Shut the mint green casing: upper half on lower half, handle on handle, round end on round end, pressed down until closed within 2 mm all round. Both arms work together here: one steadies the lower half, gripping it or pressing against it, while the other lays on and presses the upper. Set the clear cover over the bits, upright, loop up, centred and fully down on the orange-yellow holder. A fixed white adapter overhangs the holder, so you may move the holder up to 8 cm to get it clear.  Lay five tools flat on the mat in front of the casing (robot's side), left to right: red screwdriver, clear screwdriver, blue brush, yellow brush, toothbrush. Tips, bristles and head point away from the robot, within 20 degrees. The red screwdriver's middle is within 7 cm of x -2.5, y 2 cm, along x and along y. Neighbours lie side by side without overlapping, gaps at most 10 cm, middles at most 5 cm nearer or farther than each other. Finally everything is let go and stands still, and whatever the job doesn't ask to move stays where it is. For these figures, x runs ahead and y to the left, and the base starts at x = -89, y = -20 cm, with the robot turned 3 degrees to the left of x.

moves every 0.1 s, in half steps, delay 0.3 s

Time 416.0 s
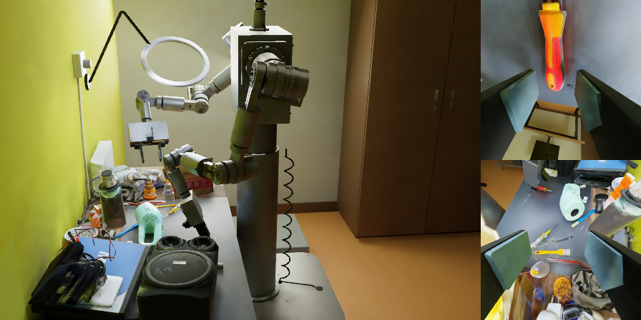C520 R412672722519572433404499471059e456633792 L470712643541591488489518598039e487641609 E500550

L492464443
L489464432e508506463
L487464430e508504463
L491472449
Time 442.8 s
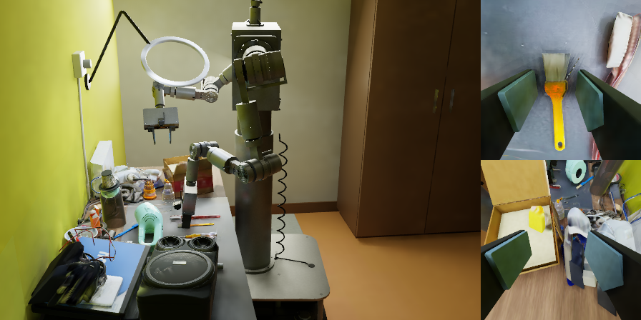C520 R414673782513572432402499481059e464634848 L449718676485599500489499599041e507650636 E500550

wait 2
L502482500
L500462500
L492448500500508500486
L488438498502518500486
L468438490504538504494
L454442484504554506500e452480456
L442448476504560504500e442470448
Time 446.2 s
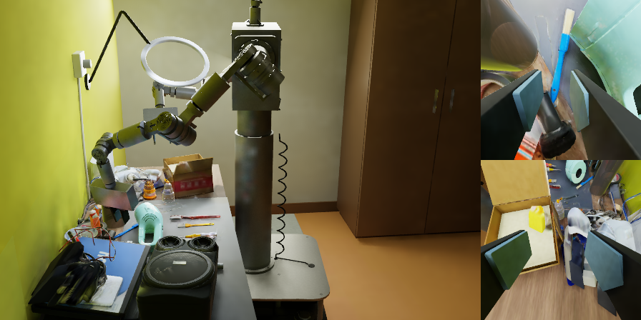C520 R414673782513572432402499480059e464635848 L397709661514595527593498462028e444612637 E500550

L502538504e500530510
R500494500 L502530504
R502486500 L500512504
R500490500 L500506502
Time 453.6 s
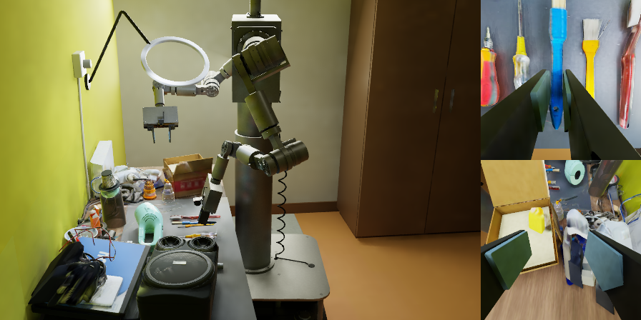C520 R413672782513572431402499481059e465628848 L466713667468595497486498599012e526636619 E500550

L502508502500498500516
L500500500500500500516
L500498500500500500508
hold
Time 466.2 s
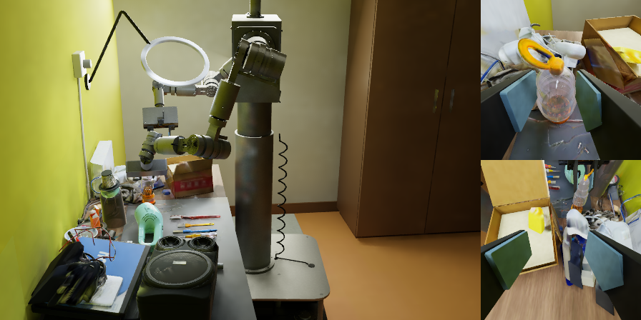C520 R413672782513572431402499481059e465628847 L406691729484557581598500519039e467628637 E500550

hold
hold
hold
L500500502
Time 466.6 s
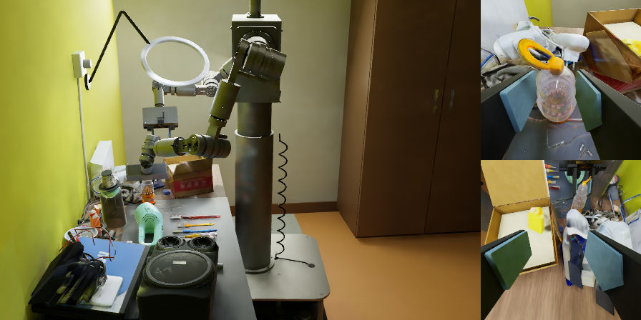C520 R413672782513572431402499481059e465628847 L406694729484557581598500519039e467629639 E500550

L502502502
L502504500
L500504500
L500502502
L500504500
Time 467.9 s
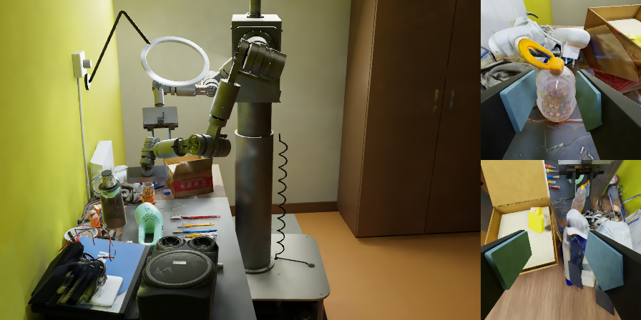C520 R413672782513572431402499481059e465628847 L406696729484557581598499519039e468629641 E500550

L500504502
L500504502
L500502500
L500502500
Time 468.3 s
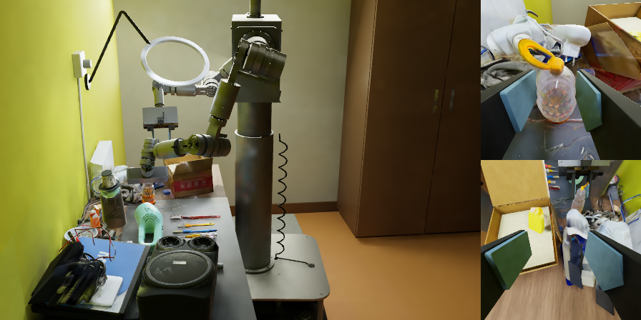C520 R413672782513572431402499481059e465628847 L407698729484557581598500519039e468629641 E500550

L500504500
L500504500
L498504500
hold
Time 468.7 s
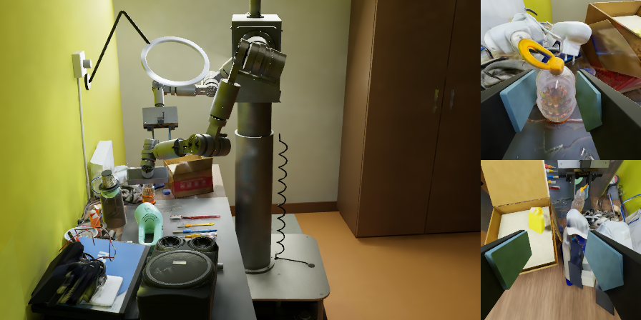C520 R413672782513572431402499481059e465628847 L407698729484557581598500519039e467629642 E500550

L500502500
L500504500
L500504502
L500502502
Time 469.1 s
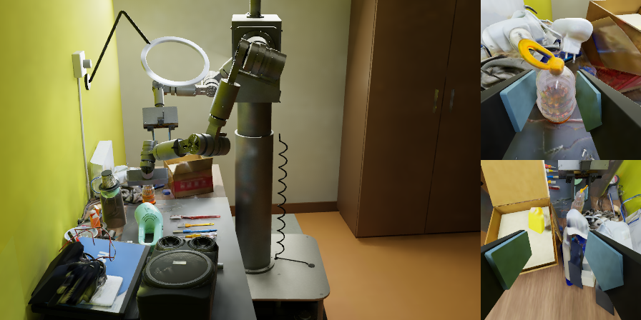C520 R413672782513572431402499481059e465628847 L407699729484557581598499519039e467629643 E500550

L500504500
L500504500
L500504500
hold
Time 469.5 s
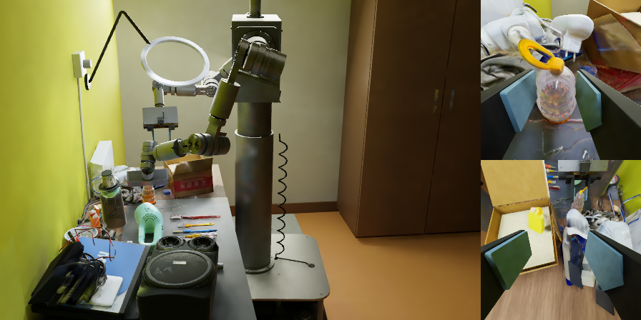C520 R413672782513572431402499481059e465628847 L406700729484556581598499520039e467629644 E500550

L500504500
L500500500
L500500500
hold
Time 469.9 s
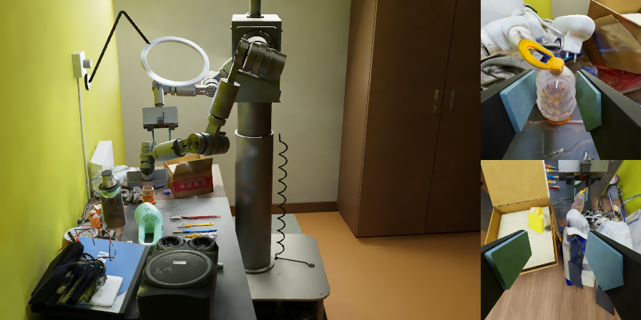C520 R413672782513572431402499481059e465628847 L406700730484556581598499520039e467629644 E500550

L500498500
L502496498
hold
hold
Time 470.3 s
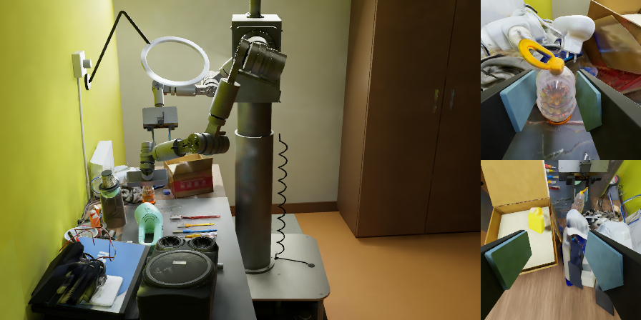C520 R413672782513572431402499480059e465628847 L406700730484556581598499520039e467629645 E500550

hold
hold
L500500500500500500515
L500500500500500500515
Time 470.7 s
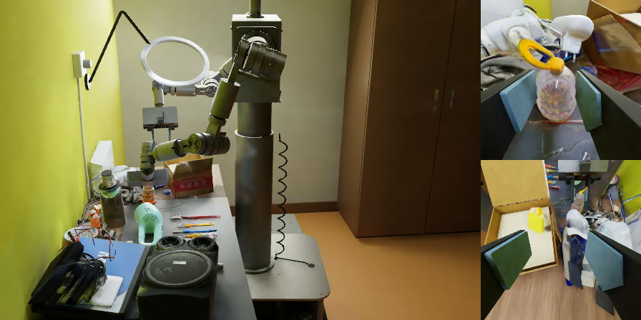C520 R413672782513572431402499480059e465628847 L407700730484556581598499519039e467629644 E500550

L500498500500500500508
hold
hold
hold
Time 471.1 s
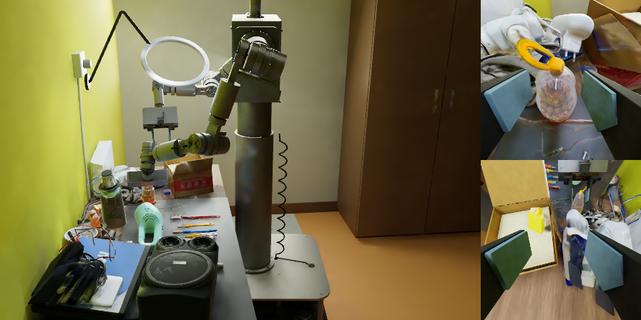C520 R413672782513572431402499480059e465628847 L407700730484556581598499519053e468629643 E500550

L502492486
L504484472
L508470454
L512460442
L512452448
L510444458
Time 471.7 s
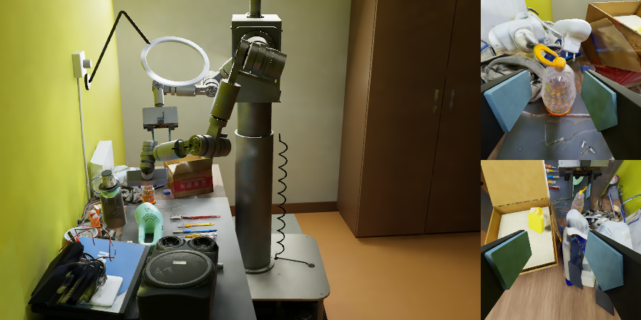C520 R413672782513572431402499481059e465628847 L407696724484556581598499520053e469629637 E500550

L506454468
L504468478
L502486490e508500492
Le506504504
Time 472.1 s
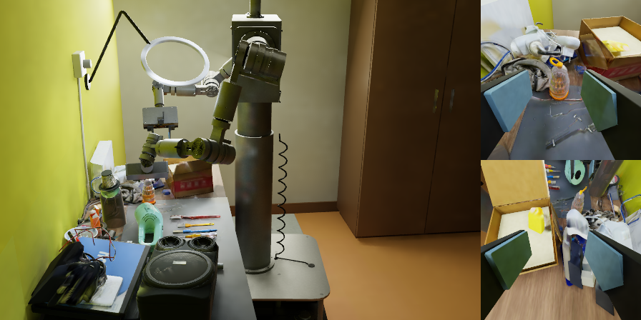C520 R413672782513572431402499481059e465628847 L409685715484556581598500520053e472627624 E500550

hold
hold
hold
hold
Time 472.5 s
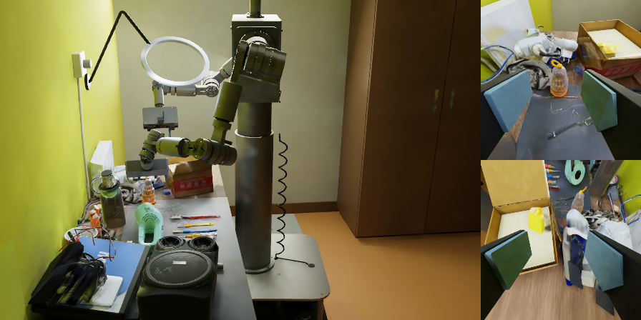C520 R413672782513572431402499481059e465628847 L410684714484556581598499520053e473627622 E500550

hold
hold
hold
hold
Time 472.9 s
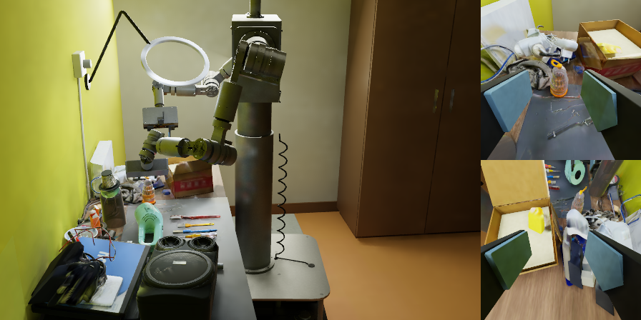C520 R413672782513572431402499481059e465628847 L410684714484556581598499520053e473627622 E500550

hold
hold
hold
hold
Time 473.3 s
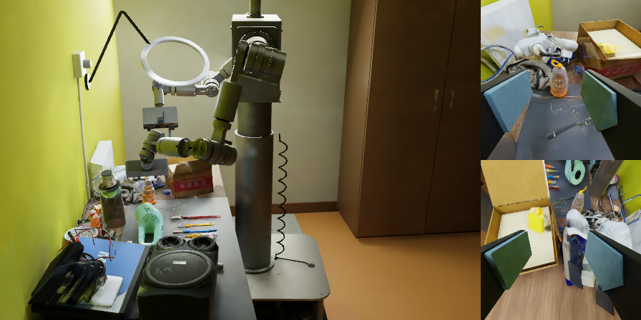C520 R413672782513572431402499481059e465628847 L410684714484556581598499520053e473627622 E500550

hold
hold
hold
hold
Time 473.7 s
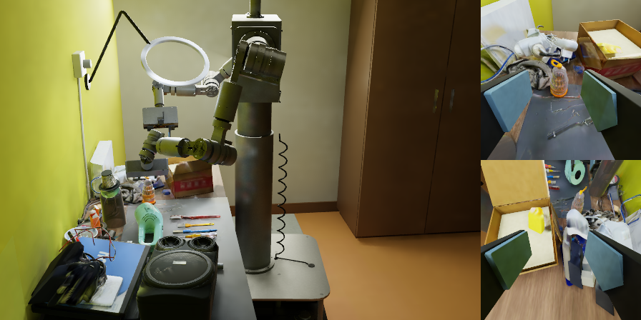C520 R413672782513572431402499481059e465628847 L410684714484556581598499520053e473627622 E500550

done
